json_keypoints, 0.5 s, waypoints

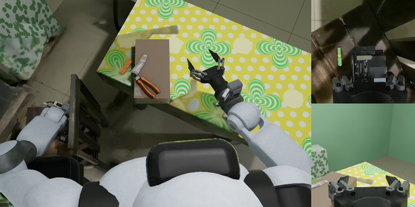R 508 -162 849, 92 31 -23, 33 -95 2, 89. L 369 419 391, 3 -2 -100, -47 -88 0, 75. Camera 33 36 1736, 32 -3 -95, -8 -100 0
{"right": {"points": [397.9, -199.9, 875.7, 490.7, -110.7, 847.5, 526.3, -213.9, 849.5]}, "left": {"points": [365.5, 421.3, 511.2, 346.1, 377.2, 391.3, 391.2, 461.4, 391.2]}}

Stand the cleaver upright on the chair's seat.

{"right": {"points": [419.5, -223.1, 871.3, 522.2, -145.9, 841.1, 544.7, -253.3, 842.6]}, "left": {"points": [363.8, 419.8, 483.8, 346.5, 382.9, 363.9, 383.2, 454.9, 363.7]}}
